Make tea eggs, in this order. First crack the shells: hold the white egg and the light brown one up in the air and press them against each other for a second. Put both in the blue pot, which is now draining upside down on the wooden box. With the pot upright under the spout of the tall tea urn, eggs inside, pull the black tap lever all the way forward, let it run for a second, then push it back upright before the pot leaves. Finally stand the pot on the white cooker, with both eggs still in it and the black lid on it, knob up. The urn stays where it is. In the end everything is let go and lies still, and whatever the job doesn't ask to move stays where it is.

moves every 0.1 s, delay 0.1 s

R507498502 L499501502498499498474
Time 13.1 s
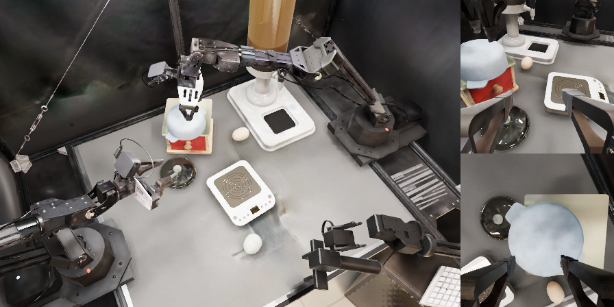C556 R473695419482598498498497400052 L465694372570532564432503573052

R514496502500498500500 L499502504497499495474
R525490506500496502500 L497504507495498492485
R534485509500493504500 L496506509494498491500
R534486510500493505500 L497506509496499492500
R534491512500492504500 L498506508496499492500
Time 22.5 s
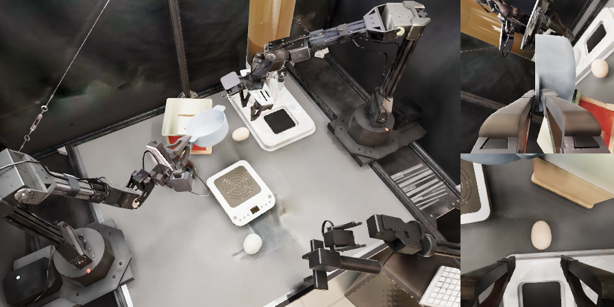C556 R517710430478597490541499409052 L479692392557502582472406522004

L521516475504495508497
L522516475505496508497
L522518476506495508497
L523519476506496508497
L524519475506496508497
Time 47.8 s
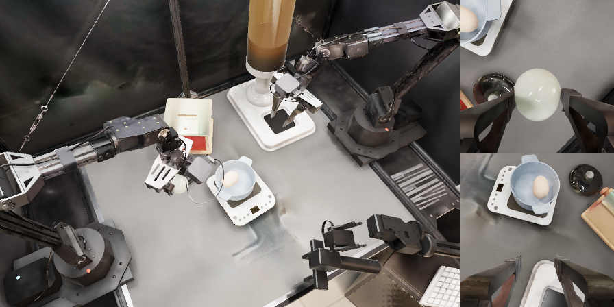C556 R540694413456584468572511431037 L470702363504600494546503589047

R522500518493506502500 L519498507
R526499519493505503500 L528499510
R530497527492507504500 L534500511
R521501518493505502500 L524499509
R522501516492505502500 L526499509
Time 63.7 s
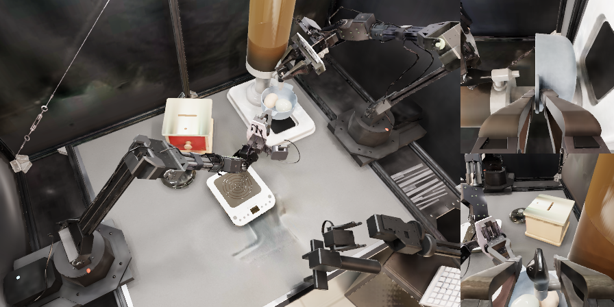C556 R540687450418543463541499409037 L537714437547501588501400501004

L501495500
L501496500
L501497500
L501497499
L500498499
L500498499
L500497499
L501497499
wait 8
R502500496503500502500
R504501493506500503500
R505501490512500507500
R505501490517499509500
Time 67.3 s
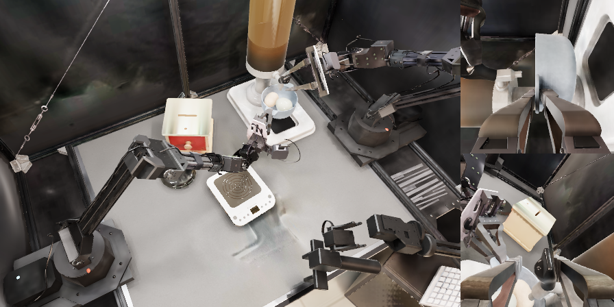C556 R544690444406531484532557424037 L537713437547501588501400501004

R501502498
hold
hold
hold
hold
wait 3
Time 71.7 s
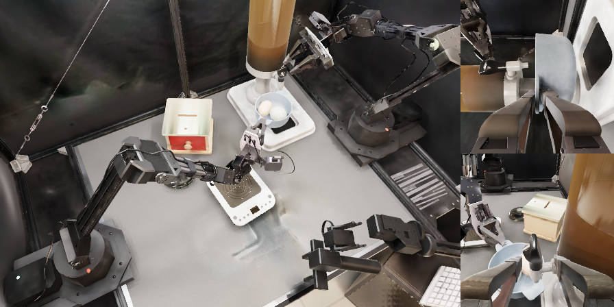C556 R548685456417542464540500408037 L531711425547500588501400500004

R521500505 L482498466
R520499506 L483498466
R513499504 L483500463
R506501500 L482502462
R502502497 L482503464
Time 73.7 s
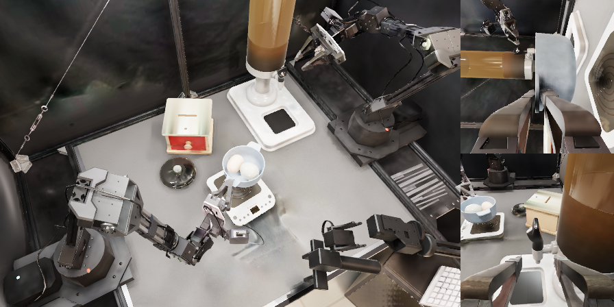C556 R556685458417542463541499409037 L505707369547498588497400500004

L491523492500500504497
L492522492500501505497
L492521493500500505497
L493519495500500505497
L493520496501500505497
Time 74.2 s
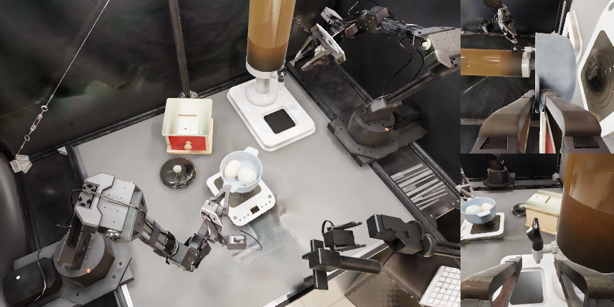C556 R556685458417542463541499409037 L504710367546499589497400500004

L494520496501501505497
L494521497500501504497
L494518498500501504497
L495515498501501505497
L495513499501500505497
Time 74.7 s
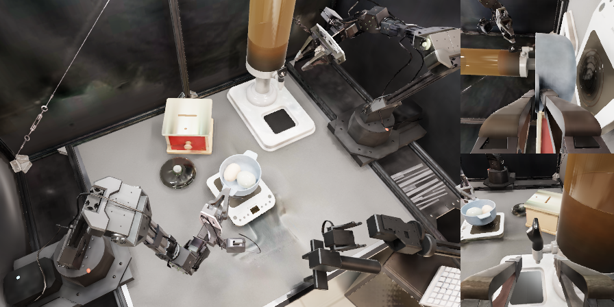C556 R556685458417542463541499409037 L503712366546499589497400500004

L495514499500500505497
L495514498501501505497
L495514499501501505497
L496509499500501504497
L498505499
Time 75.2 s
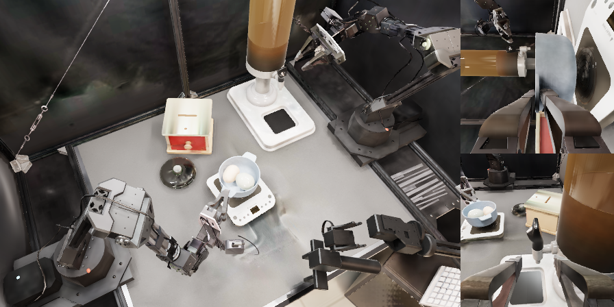C556 R556685458417542463541499409037 L503715366547500588500400500004

L499503500
L499502500
hold
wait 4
L499506501
L499511502
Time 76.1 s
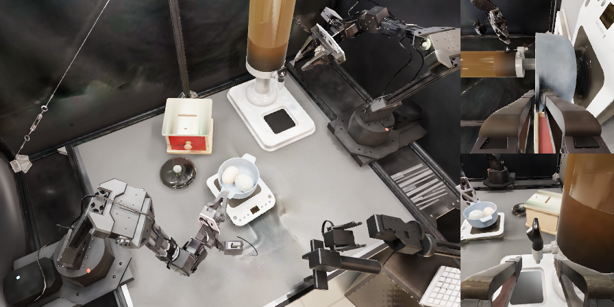C556 R556685458417542463541499409037 L502716366547501588502400500004

L499511502
L498509502
L499505502501499499521
L500501502501499498521
L501500502500499498515
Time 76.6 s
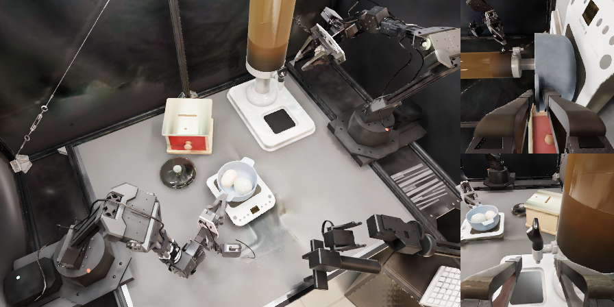C556 R556685458417542463541499409037 L501720366548501588503400499022

L501499502
L502499501
L502499502
L501499501
L498499497
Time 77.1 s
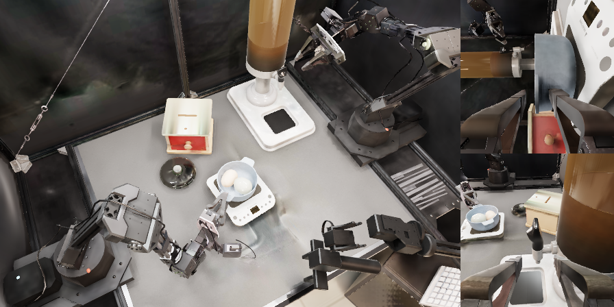C556 R556685458417542463541499409037 L502720366548500588501400500024

L495498493
L492491485498499500523
L488484477497499499523
L488477478492496498513
L488476482488492497500
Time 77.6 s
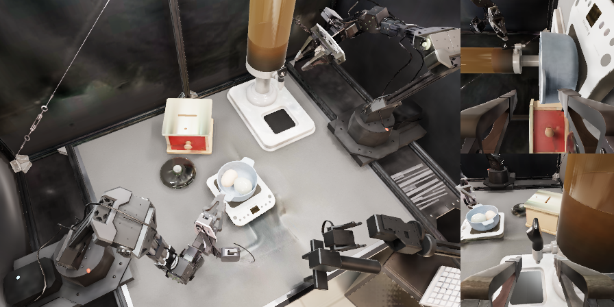C556 R556685458417542463541499409037 L499716360545503589499400504046

L488481493484489496500
L488487501482488495500
L488494509481488495500
L487498514481488495500
L485501519481487495500
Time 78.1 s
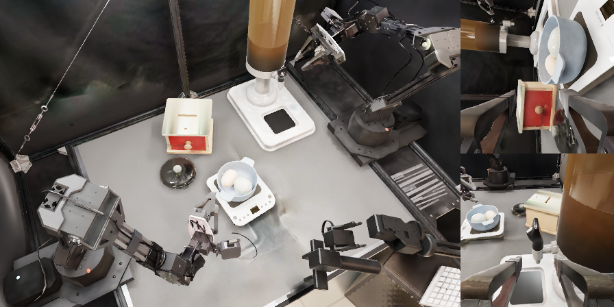C556 R556685458417542463541499409037 L493712360531522593492404525046

L486502520481487494500
L487502520481488494500
L487502519481488494500
L487502519481488494500
L487502519481488494500
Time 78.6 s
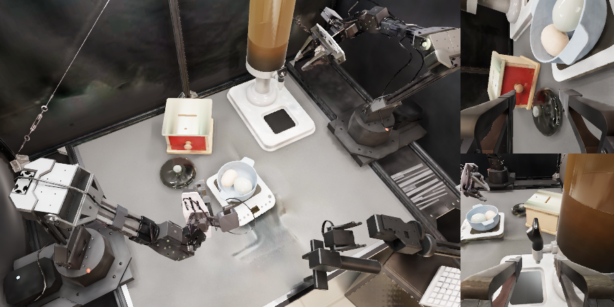C556 R556685458417542463541499409037 L485715369513549586476417550046

L488501519481488494500
L489501518481488493500
L489501519481488493500
L489501519482488493500
L489501519482488493500
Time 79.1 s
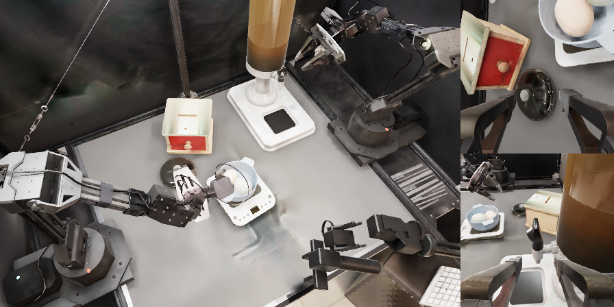C556 R556685458417542463541499409037 L478717377501571570459436565046

L490500519482488493500
L491500519482488493500
L491500520482488492500
L491500520482488492500
L492499520483488492500
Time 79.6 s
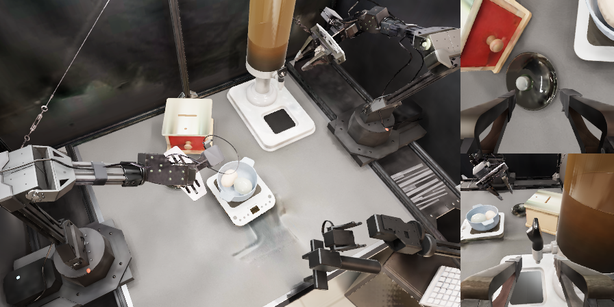C556 R556685458417542463541499409037 L471720384495588547442459570046

L492500520483488492500
L491503518482488493500
L491508517483488494500
L493510514485489494500
L496508510489493495500
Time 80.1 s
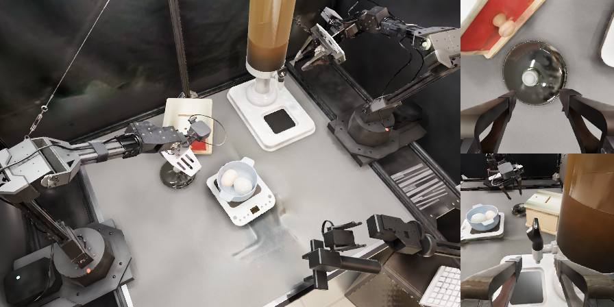C556 R556685458417542463541499409037 L465723391496598521426484565046

L498506509491494496500
L499506508493496496500
L499505508494497497500
L499504508495497497500
L500503507495497497500
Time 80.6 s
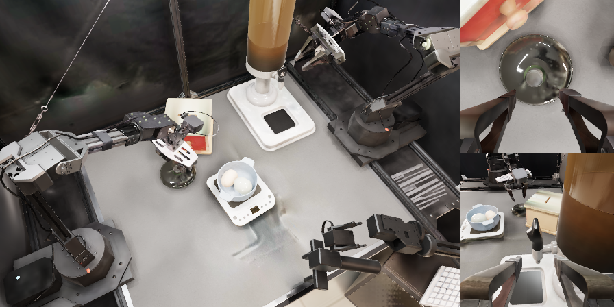C556 R556685458417542463541499409037 L463726392498600508420494560046

L499504508495497497500
L499504508496498497500
L500502507498499498500
L502499507
L503498505
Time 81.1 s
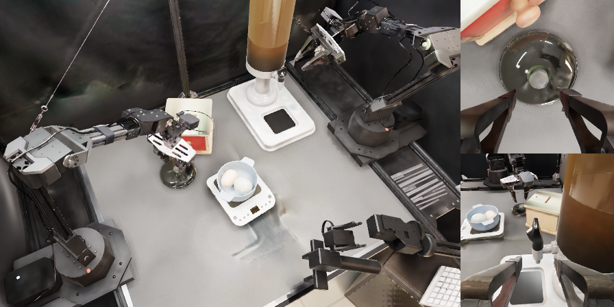C556 R556685458417542463541499409037 L461728393500600501416500555046

L503498505
L503498505
L503498505
L503498505
L501499503
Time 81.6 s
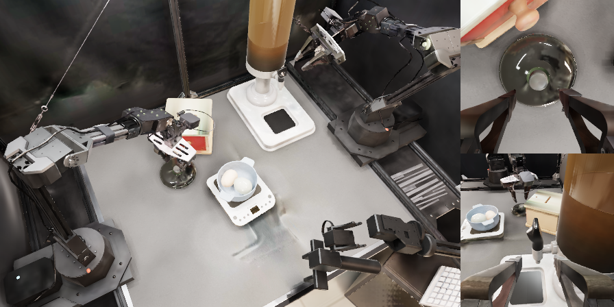C556 R556685458417542463541499409037 L462728394501600501417500556046

hold
hold
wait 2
L499504499
L498509498
L495516495
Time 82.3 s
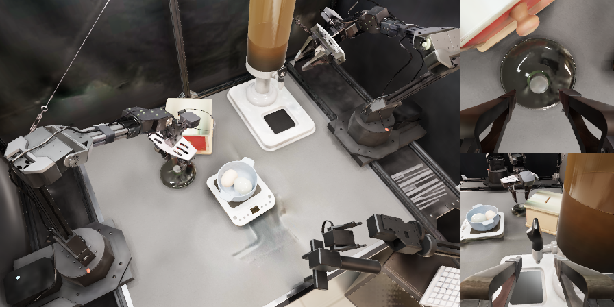C556 R556685458417542463541499409037 L462728395502600503417500556046

L492522492
L493523492
L494521493
L495516494
L496512496
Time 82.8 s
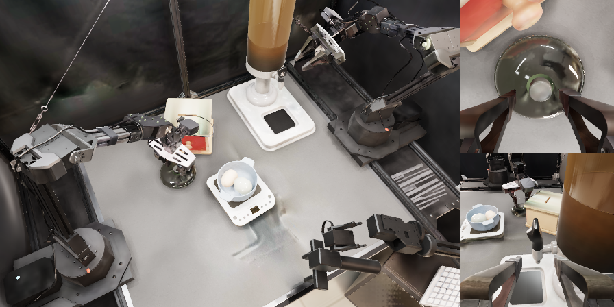C556 R556685458417542463541499409037 L461736394502600503417500556046

L497508495499500501463
L497505495499500501463
L496504495498500501476
L496505494498500501485
L496504494498500501486
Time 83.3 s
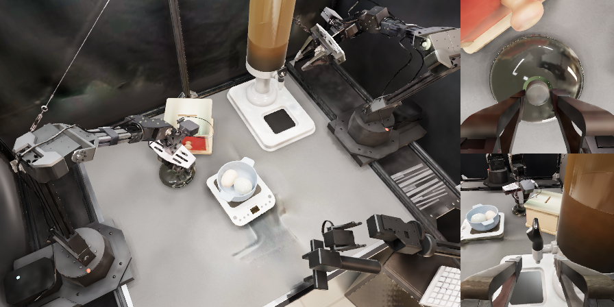C556 R556685458417542463541499409037 L461736394503600503417501556025

L496505494498500502486
L497504496
L497504495
L498500495
L498496495
L501482491
L504470488
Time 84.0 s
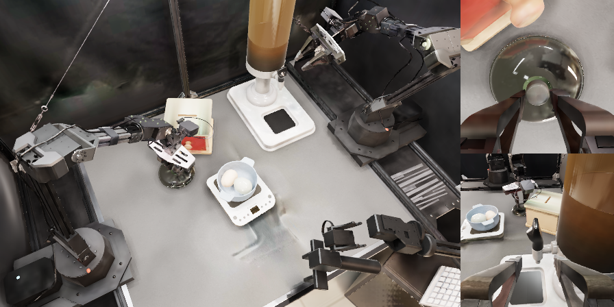C556 R556685458417542463541499409037 L460736392501600500417500556025

L514455487501503499490
L524446487502505498490
L533444488502508498490
L539445490502511498490
L542455491502512498490
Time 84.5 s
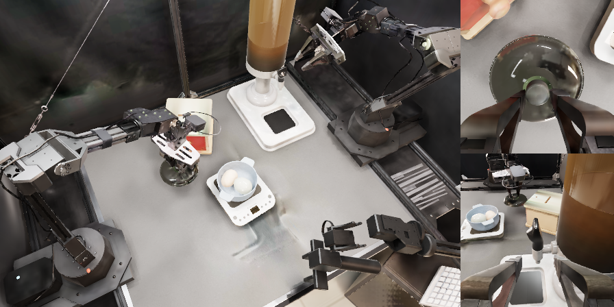C556 R556685458417542463541499409037 L468718387499600499422500563025

L543464492502511497490
L538474493502509498490
L539484493501509499490
L542490492501509499490
L544491491501509498490
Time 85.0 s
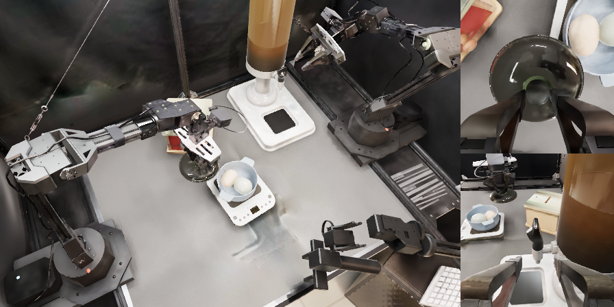C556 R556685458417542463541499409037 L484709384500600500432500573025

L544493490501509498490
L541494491501508499490
L536493492501508498490
L528493494501506498490
L523495495501504498490
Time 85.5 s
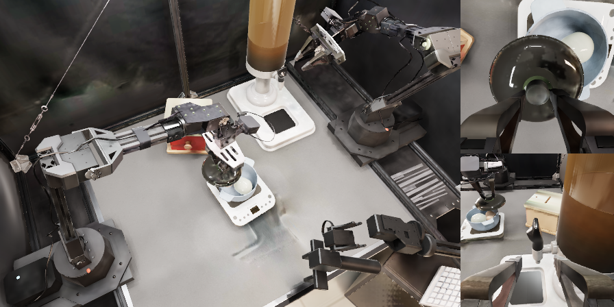C556 R556685458417542463541499409037 L499709381500600500441500580025

L520498496501503498490
L518498495501503498490
L516497495
L515496496
L514496497
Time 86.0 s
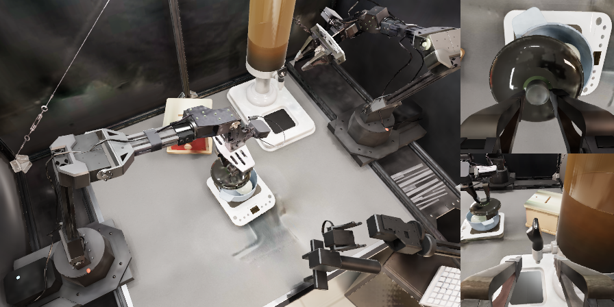C556 R556685458417542463541499409037 L504711380500600500443500582025

L512497497
L511498497
L511497497
L509495497
L507493498
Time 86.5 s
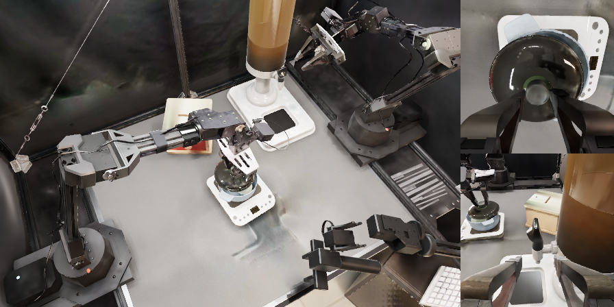C556 R556685458417542463541499409037 L506713379500600500444500583025

L507493498
L506493498
L506492498
L505494498
L503495499
L501495500
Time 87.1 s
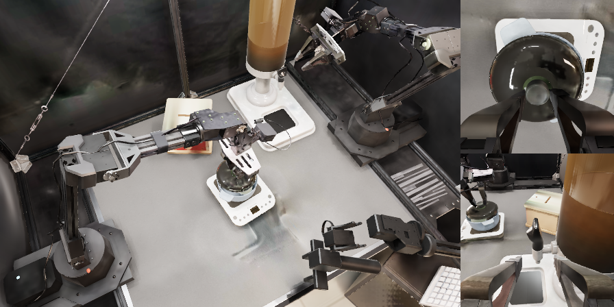C556 R556685458417542463541499409037 L508713379501600501444500583025

L501496500
L501496500
L500497500
L500497500
L500498500
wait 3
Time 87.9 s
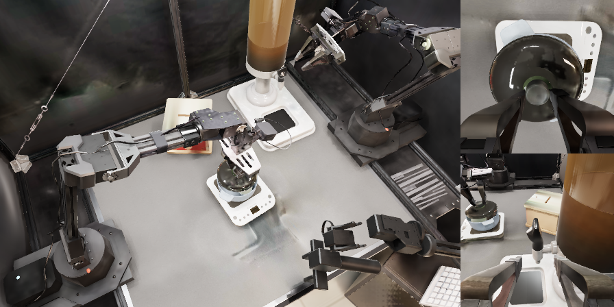C556 R556685458417542463541499409037 L508712379502600501444500583025

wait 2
L500504497
L499508495
L499510495
L497512495
L497509498
L497507498
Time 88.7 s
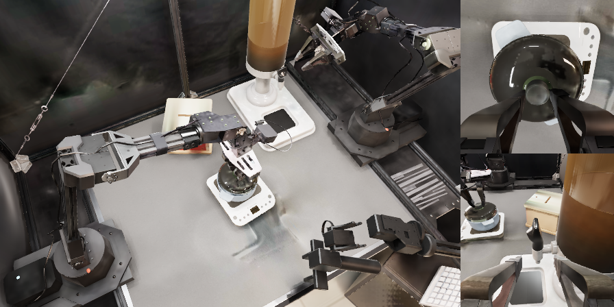C556 R556685458417542463541499409037 L509713378503600502444500583025

L496506498
L496505498
L497505498499501502518
L497505499499501502518
L497504499499501501513
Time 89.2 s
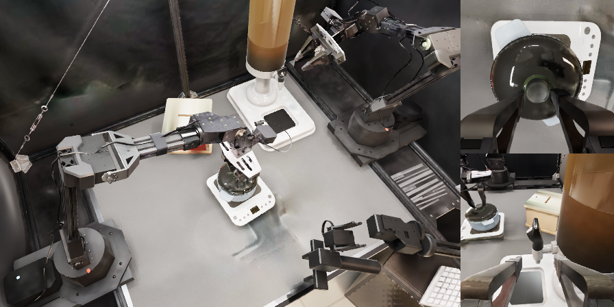C556 R556685458417542463541499409037 L508714377503600502444500583040

L498504499
L498503500
hold
hold
L500492501
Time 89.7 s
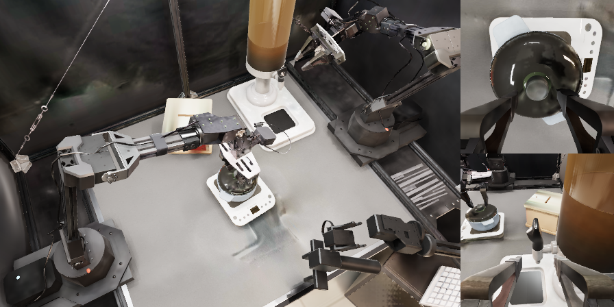C556 R556685458417542463541499409037 L508714377502600501444500583041

L500484500
L495468496
L490452494
L477446487
L466449481
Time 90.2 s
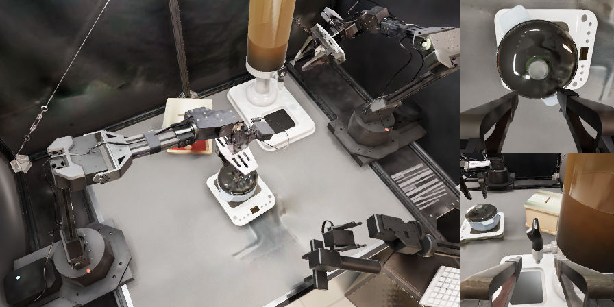C556 R556685458417542463541499409037 L504705375501600500444500583041

L459455476
L457462473
L466473479
L476481485
L487492492
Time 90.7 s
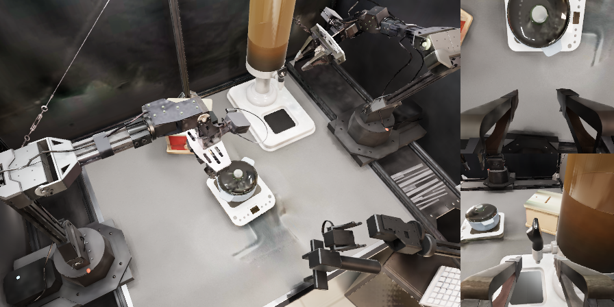C556 R556685458417542463541499409037 L488686365503600501445501583041

L494498496
L499501498
hold
hold
hold
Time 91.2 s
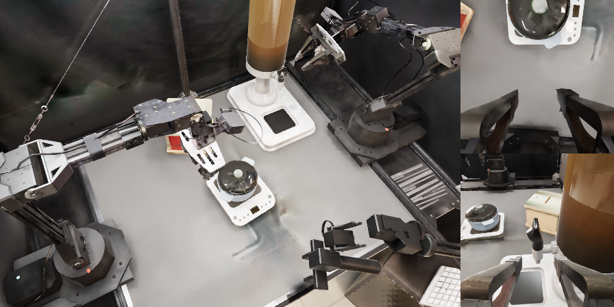C556 R556685458417542463541499409037 L487685364503600501445501583041

hold
hold
hold
hold
hold
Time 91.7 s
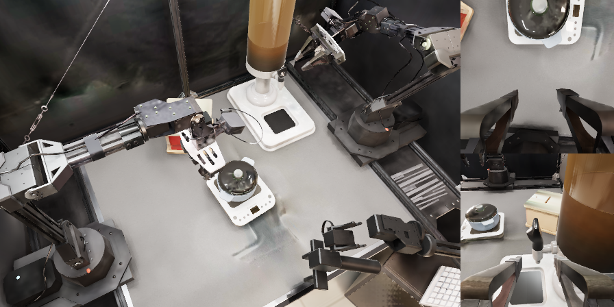C556 R556685458417542463541499409037 L487685364503600501444501583041

hold
hold
hold
hold
hold
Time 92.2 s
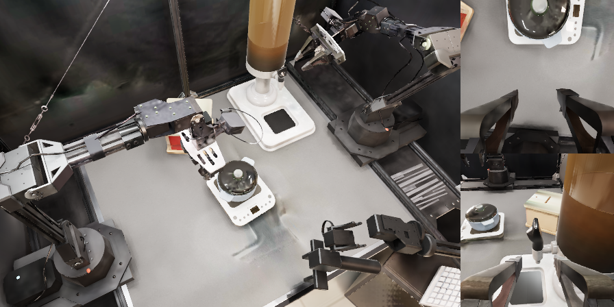C556 R556685458417542463541499409037 L487685364503600501444501583041

hold
hold
hold
hold
hold
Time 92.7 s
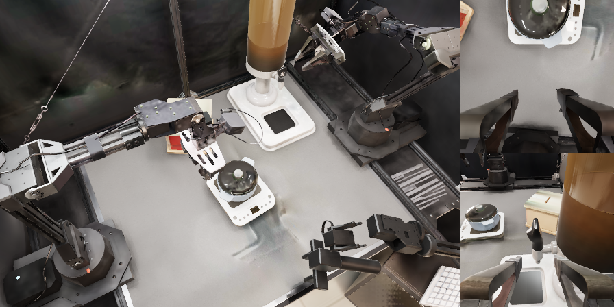C556 R556685458417542463541499409037 L487686364503600501444501583041

done
